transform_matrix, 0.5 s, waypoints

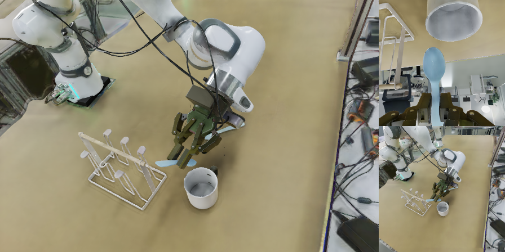R 622 -300 206, -27 -85 -45, 95 -30 1, 12. Camera 860 -600 750, -35 56 -75, 91 41 -12
matrix: 0.148 0.953 -0.266 0.622 0.422 -0.304 -0.854 -0.300 -0.894 0.014 -0.447 0.206; gripper: 0.012

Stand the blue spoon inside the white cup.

matrix: 0.090 0.965 -0.246 0.650 0.348 -0.262 -0.900 -0.319 -0.933 -0.005 -0.360 0.189; gripper: 0.000
